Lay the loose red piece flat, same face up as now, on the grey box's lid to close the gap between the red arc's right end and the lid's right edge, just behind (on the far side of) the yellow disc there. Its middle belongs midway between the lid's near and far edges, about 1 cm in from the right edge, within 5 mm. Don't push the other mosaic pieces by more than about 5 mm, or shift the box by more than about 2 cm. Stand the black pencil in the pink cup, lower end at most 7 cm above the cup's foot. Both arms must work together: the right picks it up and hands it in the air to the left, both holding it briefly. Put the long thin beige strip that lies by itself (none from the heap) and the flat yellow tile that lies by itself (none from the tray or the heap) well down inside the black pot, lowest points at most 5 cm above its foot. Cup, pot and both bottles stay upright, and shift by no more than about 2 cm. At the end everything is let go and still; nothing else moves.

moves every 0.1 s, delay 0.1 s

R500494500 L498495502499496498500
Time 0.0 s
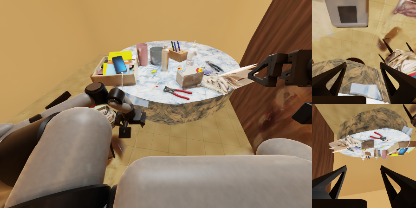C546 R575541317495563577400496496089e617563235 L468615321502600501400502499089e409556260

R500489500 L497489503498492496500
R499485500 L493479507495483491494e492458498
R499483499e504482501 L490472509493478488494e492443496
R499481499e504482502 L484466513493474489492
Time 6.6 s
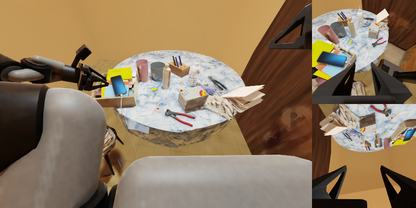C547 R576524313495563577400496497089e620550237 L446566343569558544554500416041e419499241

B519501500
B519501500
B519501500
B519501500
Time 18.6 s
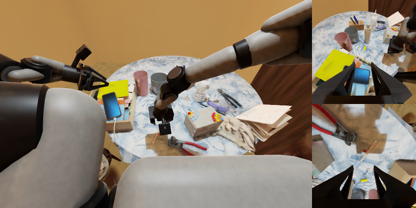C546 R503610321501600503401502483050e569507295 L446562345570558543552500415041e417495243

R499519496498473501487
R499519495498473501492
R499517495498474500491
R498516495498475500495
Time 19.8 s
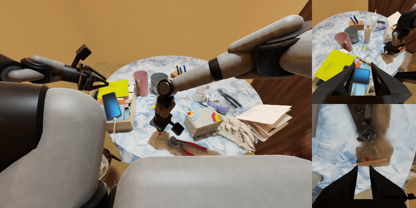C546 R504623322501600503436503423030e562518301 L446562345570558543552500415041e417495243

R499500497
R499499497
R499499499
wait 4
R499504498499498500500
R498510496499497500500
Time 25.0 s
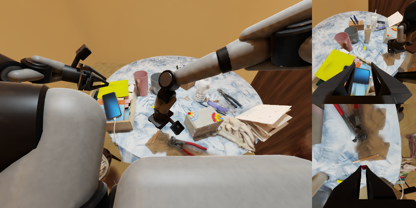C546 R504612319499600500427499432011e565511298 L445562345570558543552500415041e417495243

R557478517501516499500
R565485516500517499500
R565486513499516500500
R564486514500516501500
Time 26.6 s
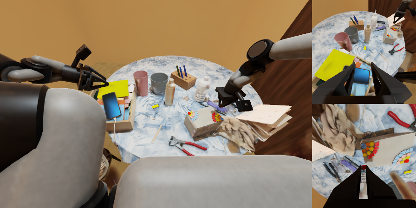C546 R579597336501600501400501493011e595501273 L445562345570558543552500415041e417495243

hold
hold
hold
hold
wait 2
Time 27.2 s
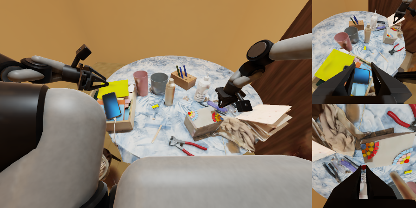C546 R579597336500600501400501493011e595501273 L445562345570558543552500415041e417495243

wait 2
R497504499
R495508498
R496514497
R496516498
R498514499
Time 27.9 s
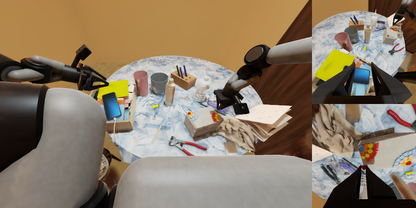C546 R578601335500600501400500494011e596502273 L445562345570558543552500415041e417495243

R499510499
R501506501
R501504501
R501504501
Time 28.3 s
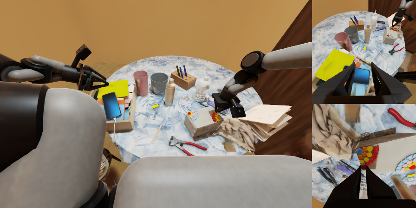C546 R577605335500600501400500494011e596504275 L445562345570558543552500415041e417495243

R502504501
R501502501
hold
hold
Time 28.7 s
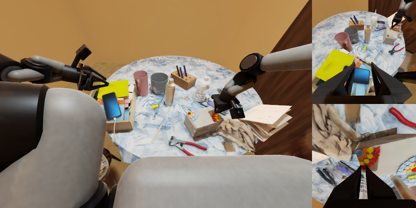C546 R577607335500600501400500494011e596505275 L445562345570558543552500415041e417495243

R501499501
R501499502
R501499501
hold
hold
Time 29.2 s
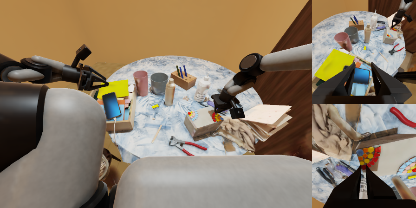C546 R577607335501600501400501493011e596505275 L445562345570558543552500415041e417495243

hold
R500499501
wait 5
R500499501
R500499502
R501499502
hold
hold
hold
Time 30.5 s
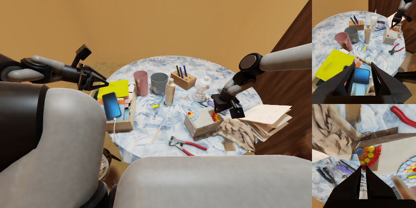C546 R577607335501600501400501493011e596505276 L445562345570558543552500415041e417495243

hold
R500500500499500500514
R500500500500500500506
hold
hold
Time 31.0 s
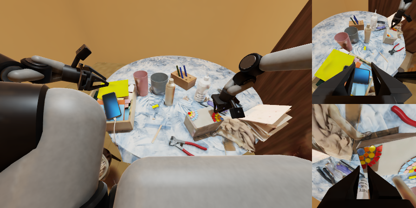C546 R578607335501600501400501493018e596505276 L445562345570558543552500415041e417495243

hold
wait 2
R499492500
R500487500
R500479500
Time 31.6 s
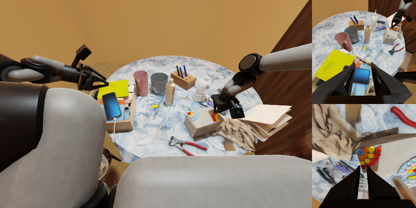C546 R578607335501600500400501493017e596505276 L445562345570558543552500415041e417495243

R500472502
R500476502
R501484502
R501493500
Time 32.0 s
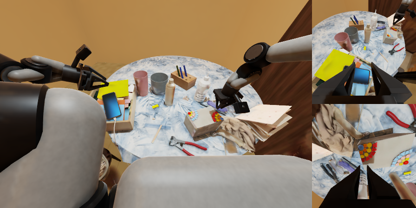C546 R577599335500600501400500493017e595501273 L445562345570558543552500415041e417495243

R501496500
R500497500
R500497500
R501497500
R501497500
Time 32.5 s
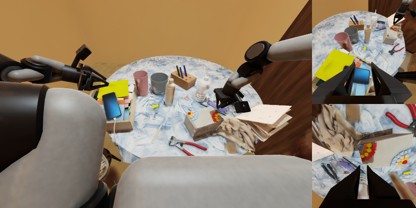C546 R577598335500600501400500493017e595501273 L445562345570558543552500415041e417495243

R500498500
hold
hold
hold
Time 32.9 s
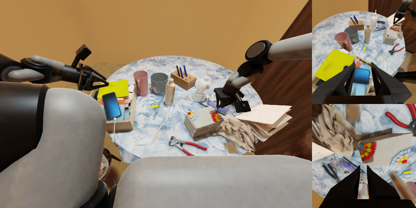C546 R577598335500600501400500493017e595501273 L445562345570558543552500415041e417495243

R500490500498501500500
R499481499497503501500
R479486502496506501500
R456496500493508501500
R439510496490508501500
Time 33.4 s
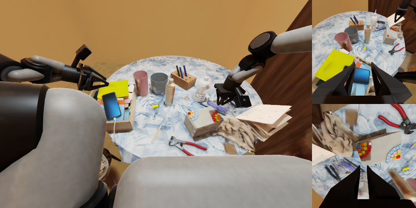C546 R573592335498600495400498501017e592499274 L445562345570558543552500415041e417495243

R434516496491509501500
R434517496491509501500
R434518494490509501500
R434519494490510501505
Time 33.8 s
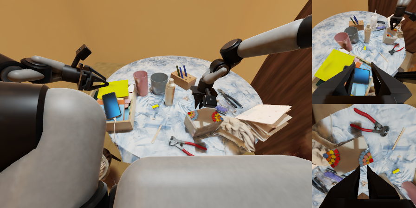C546 R546596334494598483401496515017e582500284 L445562345570558543552500415041e417495243

R434521492489510501505
R433520492489509502505
R431518493490509502500
R443526493490509502500
